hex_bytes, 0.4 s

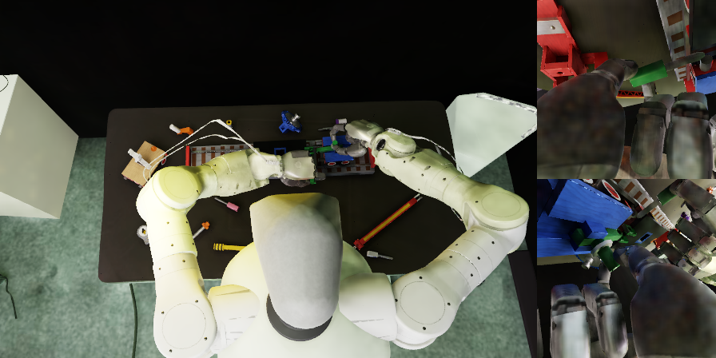R 188 1177 514, -64 77 -3, 6 1 -100, 12, tips -28 -87 195, -25 -103 195, -15 -76 100, 4 -80 92, 22 -87 79. L 122 1223 409, 37 93 2, 87 -36 32, 16, tips -31 92 191, -30 115 191, -12 79 97, 5 80 91, 24 86 80. Camera 1301, -1 95 32, 100 1 0

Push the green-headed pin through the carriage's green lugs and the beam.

8188128338347D6843FFF800800800800800800800800800800800800800800800800800800800800800FFF800800800800800800800800800800800800800800800
